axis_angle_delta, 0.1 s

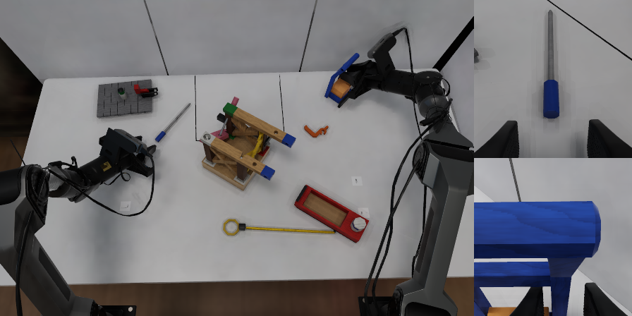R 628 -305 68, 62 61 -49, 71 -71 1, 24. L 435 251 42, 68 -51 -52, -60 -80 0, 41. Camera 1 4 861, 43 1 -90, -3 -100 -2

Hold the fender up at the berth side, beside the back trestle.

right position: 0.2 0.3 -1.1; rotation: -0.07 1.00 -0.07 1.3; gripper: 2.3
left position: 0.0 0.0 0.0; gripper: 4.3
